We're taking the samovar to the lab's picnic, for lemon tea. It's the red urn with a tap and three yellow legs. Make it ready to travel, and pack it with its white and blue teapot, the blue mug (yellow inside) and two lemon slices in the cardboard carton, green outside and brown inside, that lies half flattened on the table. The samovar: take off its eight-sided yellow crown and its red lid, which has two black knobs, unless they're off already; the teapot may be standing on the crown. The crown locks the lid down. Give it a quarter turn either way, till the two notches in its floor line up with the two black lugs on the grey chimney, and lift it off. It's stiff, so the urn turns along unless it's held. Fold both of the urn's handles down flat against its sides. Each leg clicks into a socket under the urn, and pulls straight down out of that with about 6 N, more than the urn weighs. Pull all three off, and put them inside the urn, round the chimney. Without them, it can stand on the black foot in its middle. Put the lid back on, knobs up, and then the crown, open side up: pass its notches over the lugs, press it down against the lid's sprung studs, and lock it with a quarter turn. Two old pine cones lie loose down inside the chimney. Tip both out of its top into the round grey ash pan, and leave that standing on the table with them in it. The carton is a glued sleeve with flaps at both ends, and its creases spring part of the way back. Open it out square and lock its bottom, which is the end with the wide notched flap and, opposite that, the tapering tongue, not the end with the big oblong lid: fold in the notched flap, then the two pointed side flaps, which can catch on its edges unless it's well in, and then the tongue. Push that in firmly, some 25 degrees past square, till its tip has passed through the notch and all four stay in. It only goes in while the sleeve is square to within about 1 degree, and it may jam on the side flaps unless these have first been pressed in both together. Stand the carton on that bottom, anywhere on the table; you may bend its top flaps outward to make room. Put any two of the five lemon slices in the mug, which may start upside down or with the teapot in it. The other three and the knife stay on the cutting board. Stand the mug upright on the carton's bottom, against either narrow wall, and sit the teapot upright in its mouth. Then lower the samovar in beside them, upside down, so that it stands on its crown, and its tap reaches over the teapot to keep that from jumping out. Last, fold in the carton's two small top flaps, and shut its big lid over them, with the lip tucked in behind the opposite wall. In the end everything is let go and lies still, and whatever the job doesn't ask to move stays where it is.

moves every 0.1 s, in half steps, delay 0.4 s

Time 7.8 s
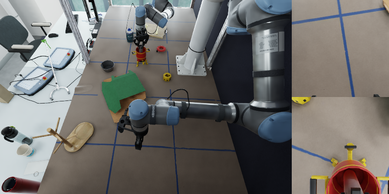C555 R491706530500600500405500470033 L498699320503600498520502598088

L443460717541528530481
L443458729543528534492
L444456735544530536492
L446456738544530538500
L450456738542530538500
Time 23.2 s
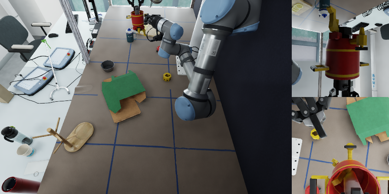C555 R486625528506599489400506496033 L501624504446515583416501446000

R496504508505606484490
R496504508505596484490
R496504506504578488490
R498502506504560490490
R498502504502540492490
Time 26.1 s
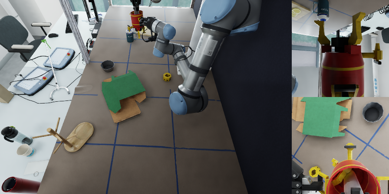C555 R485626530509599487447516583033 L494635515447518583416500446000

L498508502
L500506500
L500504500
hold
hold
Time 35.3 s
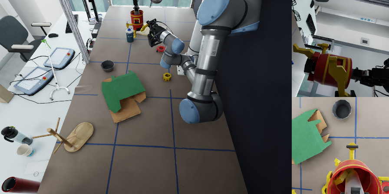C555 R485625528505599489509510599034 L505631498446502584474404486021

R508500490506598498490 L447418568586506396490
R508500492504576498490 L456448556561506425490
R506500494504560498490 L470470537538504454490
R506502496502538500490 L481486523521502475490
R504502496502524500490 L490496510509502488490
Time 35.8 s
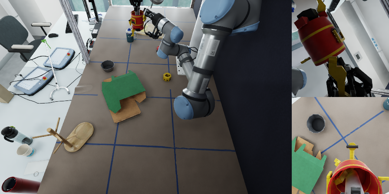C555 R486625526501600492564506577034 L501613504446496584425457450021

R504502498500512500490 L494500506504500496490
R504502498 L496502502
hold
hold
hold
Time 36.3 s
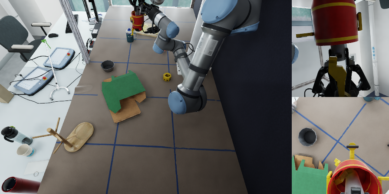C555 R487625525499600493583504555034 L496607510446492584417489445021

hold
hold
hold
L494502510
L487504523
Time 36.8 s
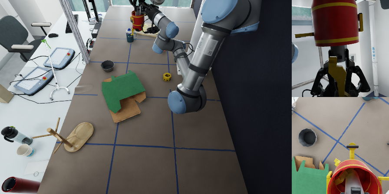C555 R487624525499600493584505554034 L496608510446492584417490445021

L479506535
L474506545
L474506545
L474506543
L481518533
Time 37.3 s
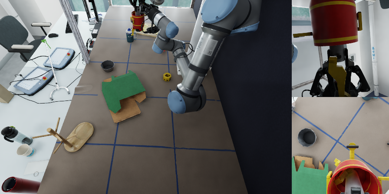C555 R487625525499600493584504554034 L495608511446491584417489445021

L487530523
L493546514
L496556510
L496562508
L498564506
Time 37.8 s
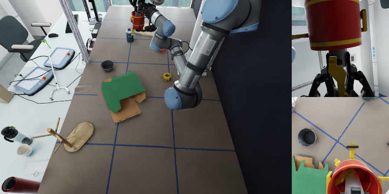C555 R487625525499600493584504554034 L491609517446492584417489445021

L498562504
L498558504
L500544504
L500530502
L500518502
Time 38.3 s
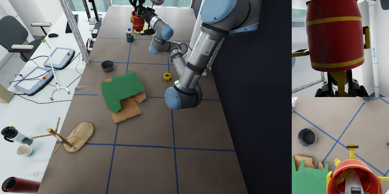C555 R487625525499600493584504554034 L490617518446491584417489445021

L502510502
L502506502498502500514
L502504502498502500507
L502502502500502500507
L500500500500500500507
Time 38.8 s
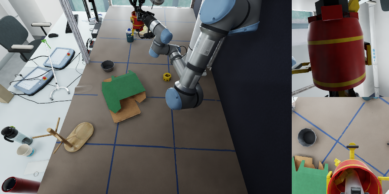C555 R487625525499600493584504554034 L490623519446491584417489445021

L500500500500500500506
hold
hold
hold
hold
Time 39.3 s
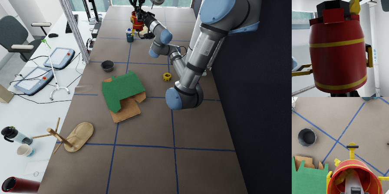C555 R487625525499600493584504554034 L490623519446492584417489446029

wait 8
L511502482
L524504461
L545514430491498512512
L562526405481498525512
R498500500500488500490 L562546409454496556512
R498500502498474500490 L557564420431494585512
R496500504496450500490 L545578438412494608500
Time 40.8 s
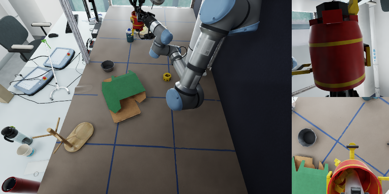C555 R487625525499600493584504554034 L491623517446492584417489446028

R496502506494430500490 L538586450401496622500
R494504508494424500490 L532590459395500630500
R494504510492422500490 L530592463391502633500
R494504508494436500490 L523592467392506637500
R496504506494450500490 L515592469392508639500
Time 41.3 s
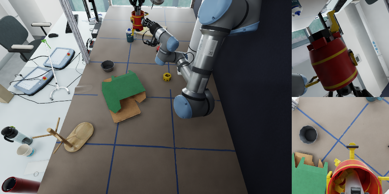C555 R487625525500600492578505562034 L499630505446496584428450451040

R496502504496466500490 L499588474392512641500
R498502504498480500490 L485590477392514643500
R498502502498490500490 L469586481392516645500
L457582486394518646500
L447580488394520648500
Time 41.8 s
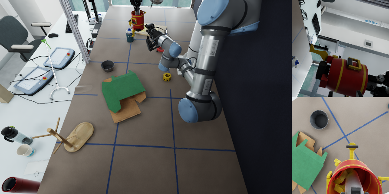C555 R487625526503599489552508585034 L503643499446505584482402495040

L442578490394522648500
L444570492404522636500
L448564492411522624500
L458550494430518599500
L468538495447514574500
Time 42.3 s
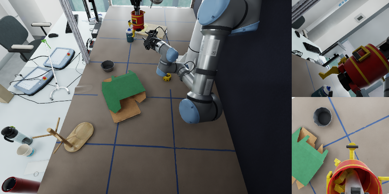C555 R486625526504599489546508588034 L499655496446512583551426543040

L480526497468508547500
L488516498481506527500
L494510500491502514500
L498506500494502506500
L500504502
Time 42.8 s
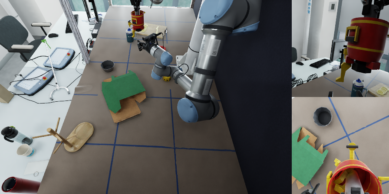C555 R486625526504599488546509588034 L492663495446515583583489555040

L500504502
L500504500
hold
hold
hold
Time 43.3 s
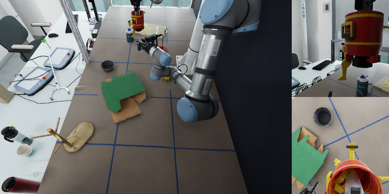C555 R486625526504599488546509588034 L491665495446515583584500554040

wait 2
L489504516
L479506531502500502500
L460512560
L445516582504500504500
L440518593504500504500
L438518595504500504500
L445514584
L455510570
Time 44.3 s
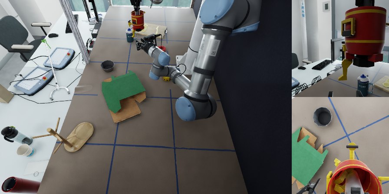C555 R486625526504599488546509588034 L489666499447515583584500554040

L462506558
L470504549
L479502535
L487502523
L493500512
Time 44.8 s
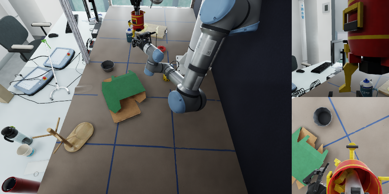C555 R486625526504599488546509588034 L480669511446513583584501554040

L496500506
L498498504502500500460
L498498502502500500460
L500498502502500500460
hold
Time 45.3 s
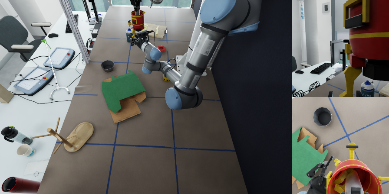C555 R486625526504599488546509588034 L477670516446513583584501554040

L500498500500500502473
L500500500500500500479
L500500500500500500479
L500500500500500500479
hold
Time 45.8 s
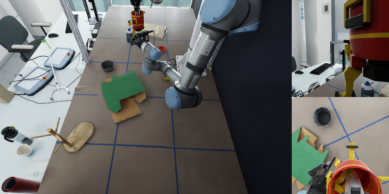C555 R486625526504599488546509588034 L477670516446512583584500554021

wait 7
L502512498
L502524498
L502536496
L504550496
L528536459500500502490
L553520426
L580494391498502512490
L599470370495502520490
L602434390472506557490
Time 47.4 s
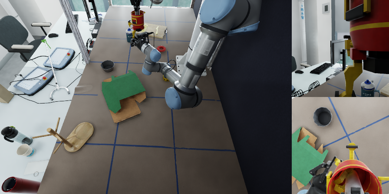C555 R486625526504599488546509588034 L477673516446512583584500554021

L601406414450510590490
L594382444429512621490
L589370464416514640490
R502500500502512500490 L581362479410512650490
R502500498504524498490 L577358485406512656490
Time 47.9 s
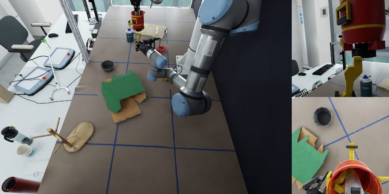C555 R486625526504599488546509588034 L488671501446509584584511553021

R504500496506550498490 L564352495403512660490
R506498492508570498490 L552348502401510666490
R506498492508576498490 L532342511399508670490
R506498492508578498490 L515336519397508676490
R504498494506564498490 L501332526395506680490
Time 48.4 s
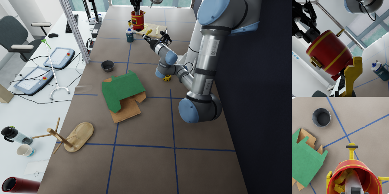C555 R486625526503599489550508586034 L500653496446506584556577530021

R504498494506550498490 L489326530394504685490
R502498496504534500490 L483324537392502689490
R502500498502520500490 L478322543392498691490
R500500498502510500490 L470350557405496672490
L465378570420494653490
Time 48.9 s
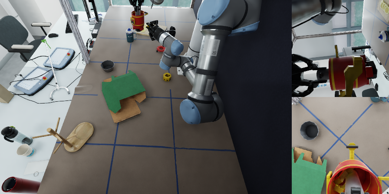C555 R487625525501600492577504563034 L505633497446503584485598487021

L463412572439494623490
L465444568458494592490
L474472549474496557490
L481486531485498533490
L491494516493498516490
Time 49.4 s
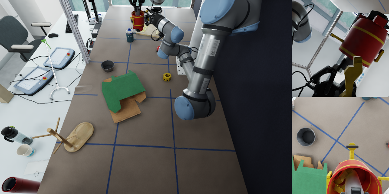C555 R487625525501600493584503554034 L501613504446497584424544453021

L494498508496500508490
L498500504
hold
hold
hold
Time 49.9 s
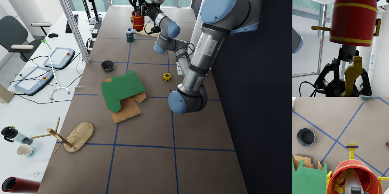C555 R487625525501600493584503554034 L498608511446492584416512447021

L492502510
L485506521
L477508533
L472510541
L472508543502498498490
L472508541
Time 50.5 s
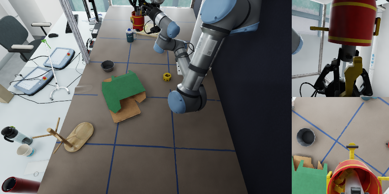C555 R487625525501600493584503554034 L497608512446491584416510447021

L479520531
L485532521
L491546512
L494558508
R500500500500516500490 L498562506
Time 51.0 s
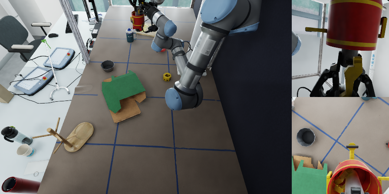C555 R487625525501600493584503554034 L494609517446491584416510447021

R500500500500532500490 L498564504
R500500500502552498490 L498562504
R500500500502566498490 L500558504
R500502502502562498490 L500544502
R500500502502556498490 L500530502
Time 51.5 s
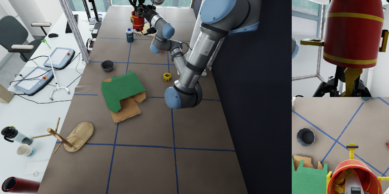C555 R487625525501600493585503553034 L492615519446491583416511447021

R500500500502538498490 L500518500
R500500500500524500490 L500510500
R500500498500514500490 L502506500500500500514
R500500500500506500490 L502504500500500500507
R500500498 L502502500500500500507
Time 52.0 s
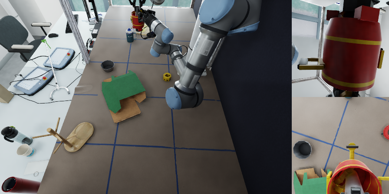C555 R487625525500600494596502526034 L492623520446491583416511447021

R500500500 L500502500500500500507
L500500500500500500506
hold
hold
hold
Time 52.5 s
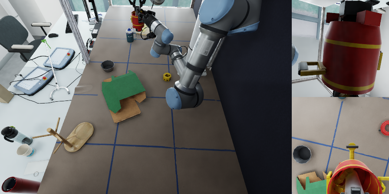C555 R487625525500600494598502519034 L492624520446491583416511447026

hold
hold
hold
hold
hold
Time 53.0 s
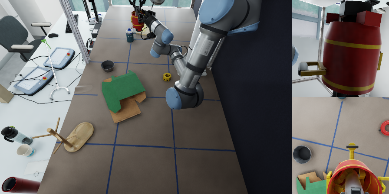C555 R487625525499600494598502519034 L492624520446491583416511447028

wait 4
L511502484
L521504467
L540506440
L553508420
R504498496504512502490 L579514433494492500472
R508498490506524504490 L602520452488484502472
R507498488508528504490 L612522489480474503472
R507498488506528504490 L615526519474470505490
R506500492504520504490 L595522530476472503484
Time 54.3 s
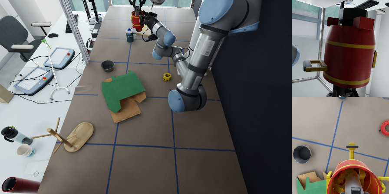C555 R487625525499600494598502519034 L495624514446491583416510446028

R504500494502514502490 L575518531478476503500
R502500496502508502490 L551510522486484503500
L531506515490490500500
L516504507496496500500
L508502504
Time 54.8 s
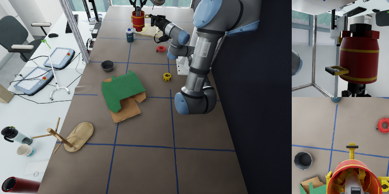C555 R488625524497600497600503507034 L511628513436498577423504436000

L504500502
hold
hold
hold
hold
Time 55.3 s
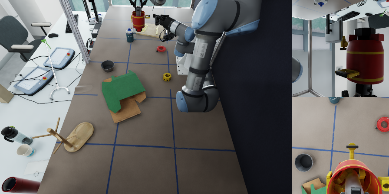C555 R488625523497600498600504504034 L515629515432501574426500432000

hold
L481502521
L460502544498500502500
L441514565
L425528577
L437546563
L450560544
L465562525
L474560511
L478552505
